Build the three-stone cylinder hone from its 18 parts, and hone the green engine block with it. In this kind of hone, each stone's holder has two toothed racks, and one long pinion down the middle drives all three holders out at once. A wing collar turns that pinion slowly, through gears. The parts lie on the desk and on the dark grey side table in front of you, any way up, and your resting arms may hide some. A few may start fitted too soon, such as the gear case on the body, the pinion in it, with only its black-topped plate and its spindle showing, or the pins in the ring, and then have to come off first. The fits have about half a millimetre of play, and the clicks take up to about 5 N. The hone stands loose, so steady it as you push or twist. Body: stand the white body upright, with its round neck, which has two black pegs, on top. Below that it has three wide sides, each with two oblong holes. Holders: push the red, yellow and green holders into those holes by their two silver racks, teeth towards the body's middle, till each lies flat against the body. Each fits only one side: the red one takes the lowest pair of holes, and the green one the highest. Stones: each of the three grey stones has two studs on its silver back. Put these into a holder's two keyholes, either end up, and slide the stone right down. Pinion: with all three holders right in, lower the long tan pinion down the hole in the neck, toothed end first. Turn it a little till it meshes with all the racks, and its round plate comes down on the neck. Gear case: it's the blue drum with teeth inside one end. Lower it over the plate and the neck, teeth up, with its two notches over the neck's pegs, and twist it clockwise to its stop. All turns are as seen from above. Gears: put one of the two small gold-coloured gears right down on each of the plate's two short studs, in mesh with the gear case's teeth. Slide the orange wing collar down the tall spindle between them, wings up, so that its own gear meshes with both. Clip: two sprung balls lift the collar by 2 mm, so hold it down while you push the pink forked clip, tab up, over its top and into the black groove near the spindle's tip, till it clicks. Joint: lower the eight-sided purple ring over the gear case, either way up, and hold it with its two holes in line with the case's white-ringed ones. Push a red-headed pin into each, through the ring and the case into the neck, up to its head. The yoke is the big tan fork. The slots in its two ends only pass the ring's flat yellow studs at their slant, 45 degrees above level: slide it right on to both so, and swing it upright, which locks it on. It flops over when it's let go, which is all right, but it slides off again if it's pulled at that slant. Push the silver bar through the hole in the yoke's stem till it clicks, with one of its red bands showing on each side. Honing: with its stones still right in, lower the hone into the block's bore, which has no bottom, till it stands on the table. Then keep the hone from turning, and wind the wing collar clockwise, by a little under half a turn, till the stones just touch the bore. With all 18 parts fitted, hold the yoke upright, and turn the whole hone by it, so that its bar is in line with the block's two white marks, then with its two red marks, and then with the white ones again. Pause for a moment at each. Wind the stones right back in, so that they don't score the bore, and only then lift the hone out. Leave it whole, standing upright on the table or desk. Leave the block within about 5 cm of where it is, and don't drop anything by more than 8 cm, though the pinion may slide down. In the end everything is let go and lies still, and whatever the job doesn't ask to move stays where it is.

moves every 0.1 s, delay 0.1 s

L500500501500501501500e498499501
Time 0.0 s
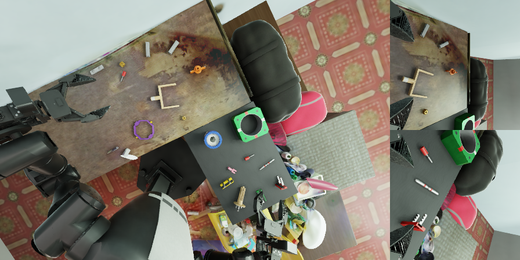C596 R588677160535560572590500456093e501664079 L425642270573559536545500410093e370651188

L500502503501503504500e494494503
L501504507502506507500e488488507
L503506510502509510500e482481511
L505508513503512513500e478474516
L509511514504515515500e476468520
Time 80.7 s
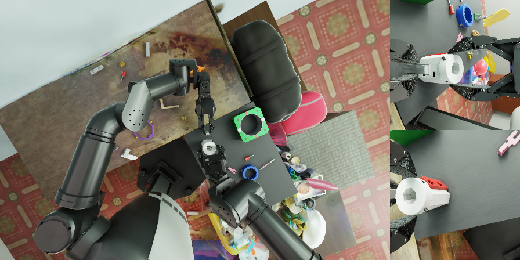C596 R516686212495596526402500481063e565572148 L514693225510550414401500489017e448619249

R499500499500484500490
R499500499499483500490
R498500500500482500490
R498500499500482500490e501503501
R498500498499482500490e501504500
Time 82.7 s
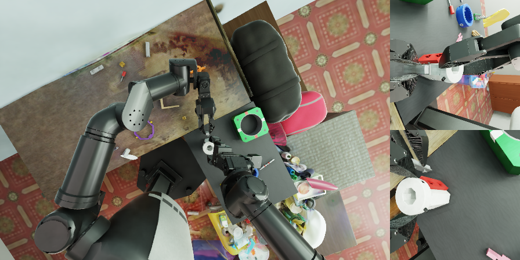C596 R515686211474597502493500400063e563571149 L514693225510550414401500489017e448619249

R501501500500483500490
R501501501500483500490
R502501500500482500490
R502500501500482500490
R502500501500483500490
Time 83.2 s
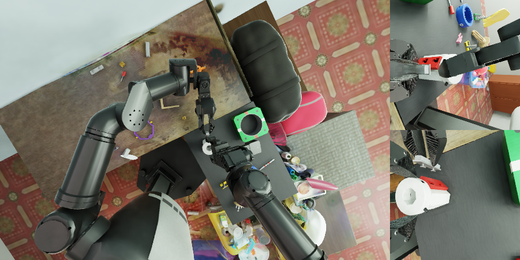C596 R515686210474596493527500404063e563573151 L514693225510550414401500489017e448619249

R501500501500483500490e501513504
R501501501500483499490e502515504
R499500501500483500490
R498500500500482501490
R499500501500482501490
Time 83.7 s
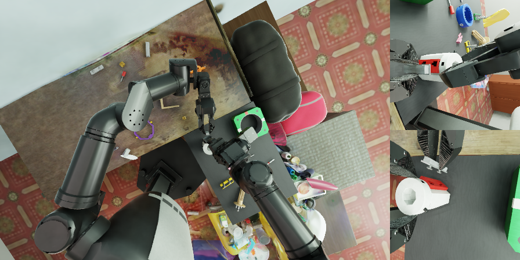C596 R516686210479597485557500418063e562578154 L514693225510550414401500489017e448619249

R500500502500482500490
R500502502500490500490
R499503502e503511499
R499504501e505511497
R499505501
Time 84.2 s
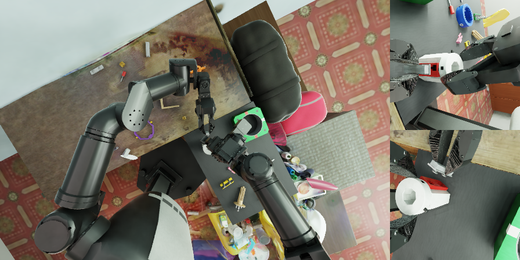C596 R516686210482596480572499431063e561582157 L514693225510550414401500489017e448619249

R499506501
R499507501
R499507500
R499507500
R499507500
R499507500
R499507500
R499507500
R499507500
R499507500
R499507500
R499507500
R499507500
R499507500
R499507500
R499507500 L501500496
R499507500 L502500493
R499507500 L501501492499501501490
